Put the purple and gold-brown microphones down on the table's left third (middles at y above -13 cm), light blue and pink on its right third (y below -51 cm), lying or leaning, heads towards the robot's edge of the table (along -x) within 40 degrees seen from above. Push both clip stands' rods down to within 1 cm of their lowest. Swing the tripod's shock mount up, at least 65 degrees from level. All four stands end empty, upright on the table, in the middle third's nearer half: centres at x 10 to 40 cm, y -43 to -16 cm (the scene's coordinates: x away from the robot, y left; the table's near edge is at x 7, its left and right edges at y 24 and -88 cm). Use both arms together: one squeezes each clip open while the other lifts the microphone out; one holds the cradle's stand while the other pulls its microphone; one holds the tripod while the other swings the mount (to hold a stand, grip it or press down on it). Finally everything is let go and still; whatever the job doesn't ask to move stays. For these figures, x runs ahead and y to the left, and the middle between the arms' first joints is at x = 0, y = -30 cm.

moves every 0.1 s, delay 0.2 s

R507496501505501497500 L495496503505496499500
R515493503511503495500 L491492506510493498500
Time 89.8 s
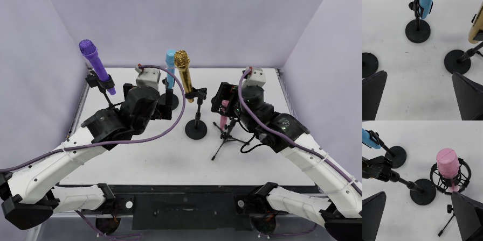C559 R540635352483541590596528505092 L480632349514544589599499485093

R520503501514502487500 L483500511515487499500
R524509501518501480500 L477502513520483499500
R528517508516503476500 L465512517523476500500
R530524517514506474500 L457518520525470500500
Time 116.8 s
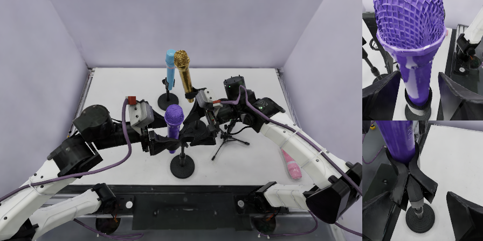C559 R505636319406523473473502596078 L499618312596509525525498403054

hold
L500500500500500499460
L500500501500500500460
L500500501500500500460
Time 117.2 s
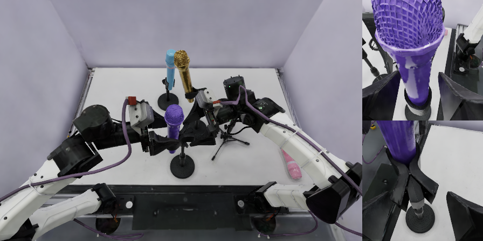C559 R505636319406523473472502596078 L499618312597509524525498403049

L500500500500500500467
L500500500500500500467
L500500500500500500467
R500499500500499501460
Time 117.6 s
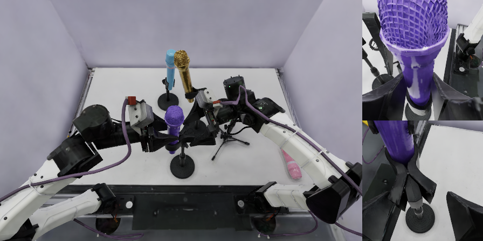C559 R505636319406523473472502596078 L499618312597509524525498403034

R500499500500499501460
R500499499500499501460
R500499498499499500460
R500499498499499500460 L501500502
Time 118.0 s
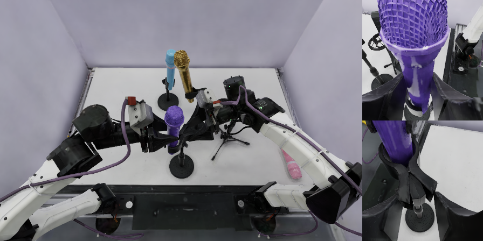C559 R505636320406523473473501596043 L499618312597509523524498403034

R500499497498499500465 L502500503
R501499495498498501473 L502499506501497499490
R501498493497498501478 L501499507501496499490
R501498493497498501478 L501499507501496499490
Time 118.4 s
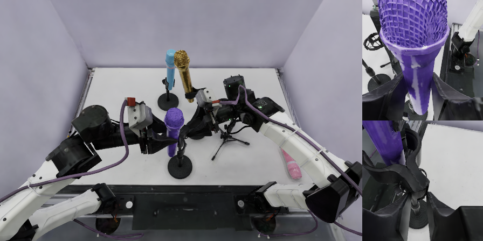C559 R504636321406523475474500597023 L499618310597509521521496402034

R501499493498498501478 L501499508501496499490
R501499493498498501490 L502500509499496502490
R501499494498498501490 L503499509497497504490
R501499494498498501490 L503488508497497504490
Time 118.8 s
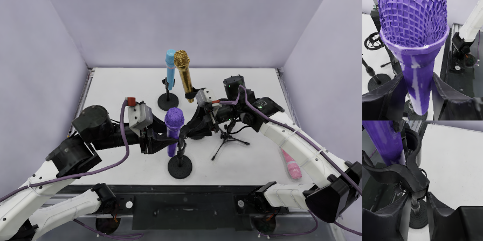C559 R504636321406523475474500597023 L499618310597509522522496403034

R501499494498498501490 L503479507498497503490
R501498493498498501490 L502469506
R500499493498497501490 L501460504503498498490
R500499493498497500490 L501455504504498497490
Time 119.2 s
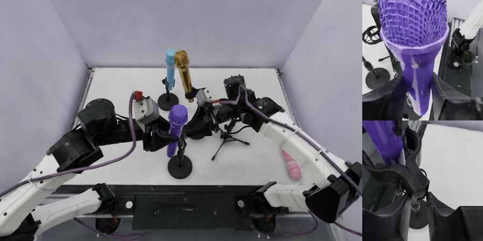C559 R505636321406523475474500597023 L501618312596517522524492403034

R500499498499499500480 L500460499503501498490
R500499499500500500480 L500464499
R500498501501500500481 L501466497
R499499502 L500465496
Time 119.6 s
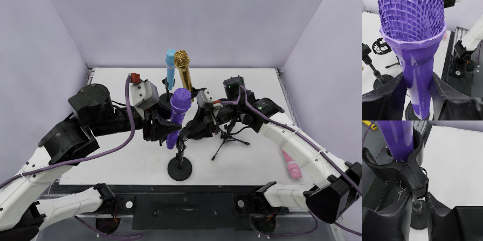C559 R505636319407522472472503596020 L502605314596514526527494404034

R500499503 L499465493499503501490
R499498505503502500490 L497474491499504501490
R500499508503503500490 L496484487498505501490
R500499509504503500490 L494494484498506501490
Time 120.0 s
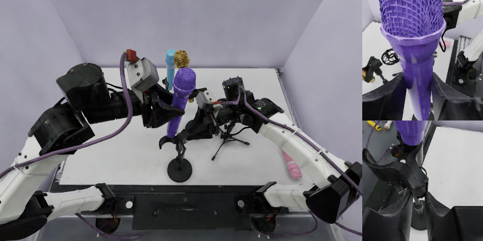C559 R505636317407521469469505595019 L503591317595510529529497404034

R500499509504503500490 L493496483499506499490
R500499509504503500490 L494498483499506499490
R500499508503503500490 L494499483499506499490
R500499508503503500490 L494499484499506500490
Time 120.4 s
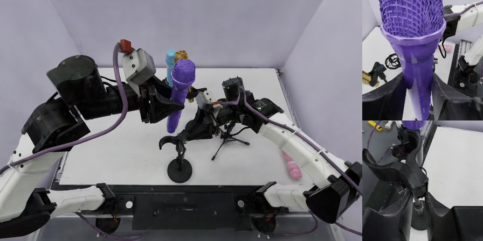C559 R505636317407521469469505595019 L503587317595509530530499405034

R499499507503503500490 L495499484498506500490
R499499506503502500490 L496501484498506500490
R499499506503502500490 L496501484498506500490
R499499506503502500490 L496501485498506500490
R499499505503502500490 L497502487498506500490
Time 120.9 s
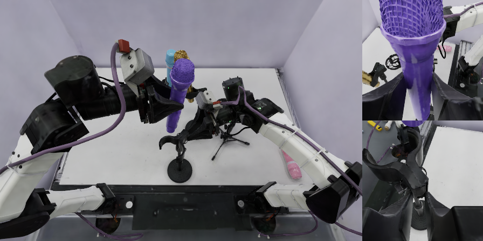C559 R504636317407521469470505595018 L503586317595508530530499405034

R499499504 L499505491497505501490
R499499502 L501507496497503502490
L503508500497501502490
L502506502497500502490
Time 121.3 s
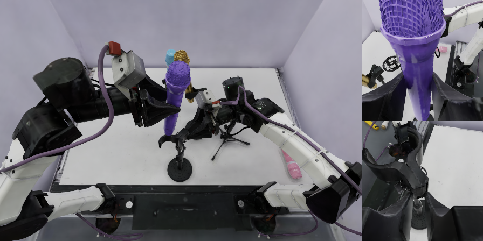C559 R504636318407522471471503596018 L501585313596506526526500403034

L502504503
L502502502
L502501503
L501499502
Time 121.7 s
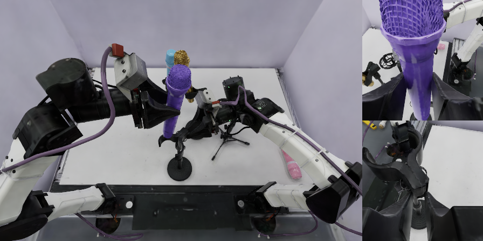C559 R504636319407522472472502596018 L501587313597509524524498403034

L501498502
L500497501
L500497501
L499497501
L499496500
L499496500
L499497500
L499496499
L499497499
L499497499
hold
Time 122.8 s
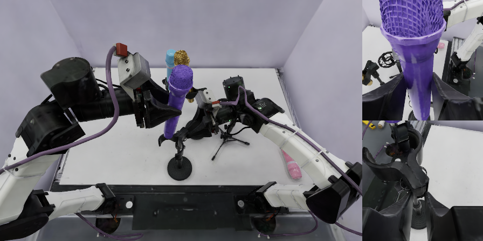C559 R504636319406523473472502596018 L502587313597509524525497403034

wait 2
L489503503495494499490
L478506505488488498490
L462508508479479494490
L451511508472474491490
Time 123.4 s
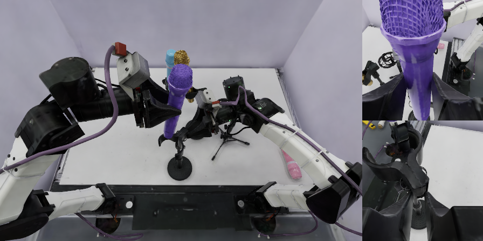C559 R504636319406523473472502596018 L501587314596509526526496404034

L443518510466468488490
L441523512462465485490
L442534514460463484490
L443541515460462483490
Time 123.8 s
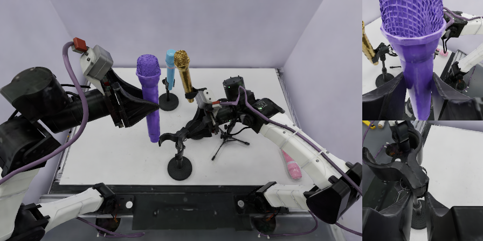C559 R504636319406523473472502596018 L485585316587506549548473417034

R501497499496499498490 L446548514461461482490
R501493498493499496490 L447552514462460481490
R499481502493502494490 L449556512463459480490
R497471506493505493490 L448559512465458480490
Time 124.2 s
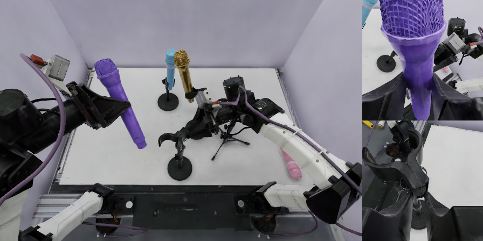C559 R504635319407523473472502596018 L466592320563512576567441454034

R487459522500515494490 L449562511466458480490
R479454536506526494490 L448565510467457480490
R472463543505534494490 L449566507468457480490
R470471549503540494490 L450567504470457480490
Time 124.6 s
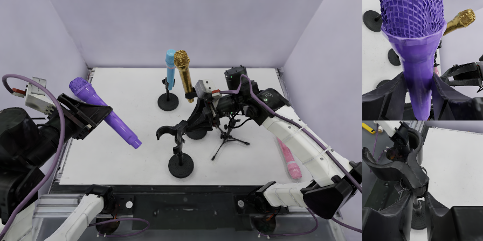C559 R503625321406525477477503597018 L450605322531527591562422502034

R471482552501544496490 L450572506469456480490
R472486555500546498490 L449577508468455480490
R474485556502548501490 L449578505468455480490
R475480557504548504490 L449578503469455480490
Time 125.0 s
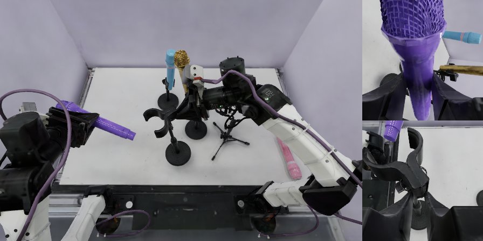C559 R495619328406533504505500600018 L435622325498549587536419546034

R477475557507549507490 L450577498471455481490
R478471556509550510490 L452575493474455482490
R480470555510551513490 L449570496480455483490
R481470553511551515490 L445564502485455485490
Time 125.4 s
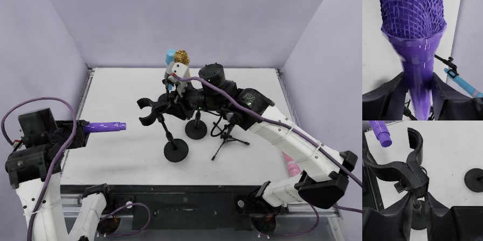C559 R488623337415540535538501593018 L420642327476572564494433574034

R483471553512551518490 L444566500485455486490
R485471553513552520490 L445567498484456487490
R489488550513548519490 L446572491483457486490
R493504546512544518490 L447574486483458486490
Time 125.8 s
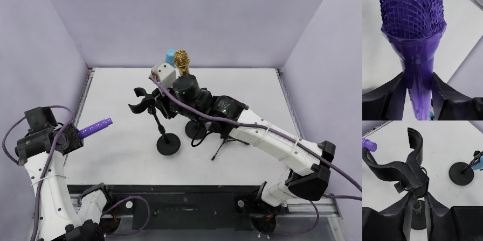C559 R480626345432538563567497574018 L404661328466587537452451572034

R506497536512533517490 L449576483485461487490
R516489527511524516490 L453578482486465488490
R515485519510516513490 L468576484490474490490
R513489515508512510490 L481572487494482492490
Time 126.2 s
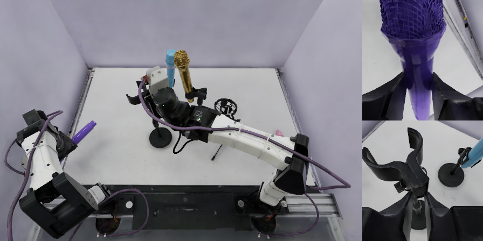C559 R476634353449530581584498554018 L387682326471595508419471552034

R511495512506510507490 L498561491496493495490
R509502511505510505490 L507552494497499497490
R511537506498508493490 L512541493497502497490
R513573502492506481490 L514533490496501496490
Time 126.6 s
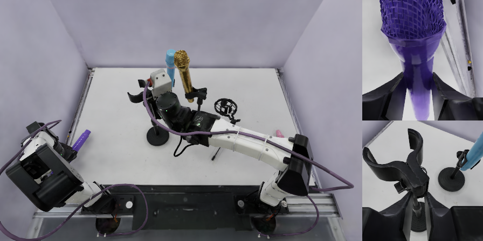C559 R476635354450524583586502551018 L379702324478597498410480538034

R519595498488505474490 L513518489496501496490
R524618495485504467490 L513507489496501495490
R523622497486505470490 L514506488495501495490
R521623498488506473490 L516507487495501494490
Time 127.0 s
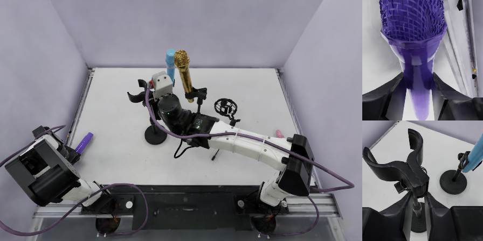C559 R476637354449521584586503551018 L379708324477597499410479537034

R523624499488507473490 L516507488495501495490
R525624499488508472490 L515507487495501495490
R528624499488508471490 L515507487495501495490
R530624497487508471490 L515507487495501495490
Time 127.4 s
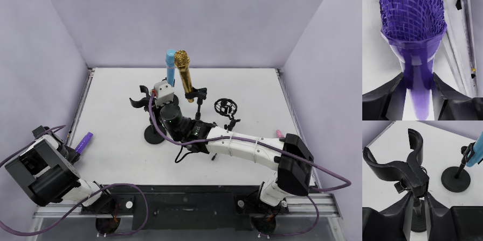C559 R476646354449519584586504551018 L379708324476597499410478537034

R532622495487508470490 L514506488495501495490
R533619494486507469490 L514506488496501495490
R543628486481505460490 L513506489496501495490
R554639479476504452490 L510505492497501496490
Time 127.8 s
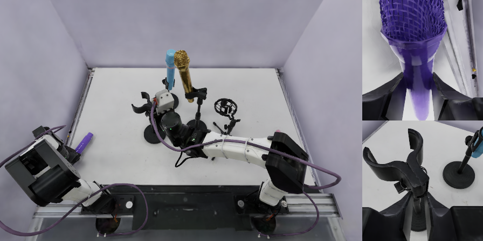C559 R475656355449519584586504551018 L379708324477597498410479538034

R558641476475504449490 L507503495498501497490
R564644474474504446490 L505503497
R559622481479507453490 L505503497
R554608486482508458490 L504503497
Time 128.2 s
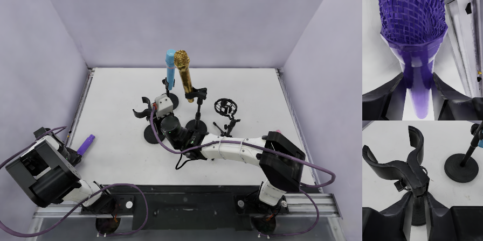C559 R475662354448522582585503553018 L381709322479598497409482538034

R539561499491512474490 L504503497
R525517510499514491490 L504502497
R519510510500513495490 L504502497
R515503511501512499490 L504502497
R515505510501512498490 L503502497
R515505511501512498490 L503502497
R516506510501512497490 L503502497
R516505511501512498490 L503502497
R515505511501512497490 L503502497
R515505510501512497490 L503502497
R515505510501511498490 L503502497
R515505510501511497490 L503502497
R515505510501511497490 L503502497
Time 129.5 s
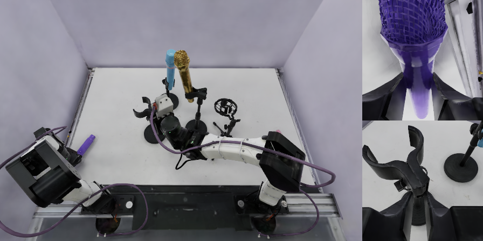C559 R475662354448522583585503552018 L381709322479598497409482538034

R514505509501510497490 L503502497
R512505508501509497490 L503502497
R510505507501507497490 L503502497
R507505505500505497490 L503502497
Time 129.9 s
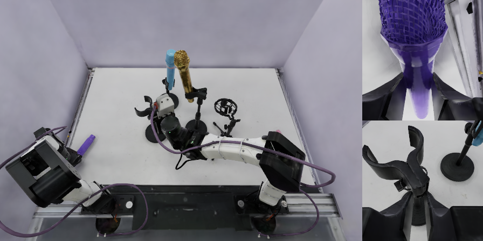C559 R477662355452522585587503549018 L381709322479598497409482538034

R504505503500503498490 L503502497
R502505502 L503502497
R501505501 L503502497
R500504500 L503502497
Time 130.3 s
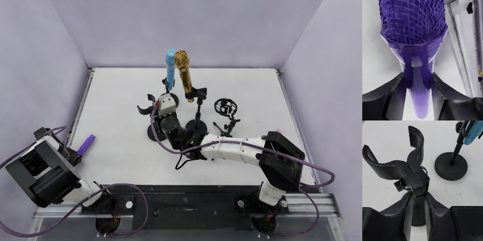C559 R479662356457522588590502544017 L381709322479598497409482538034

R500504500 L503502497
R500504500 L503502497
R500504500 L503502497
R500504500 L503502497
R500504500 L503502497
R500504499 L503502497
R500504499 L503502497
R500504499 L503502497
R500504499499499498540 L503502497498500499516
R500504499499499498540 L503502497498500499516
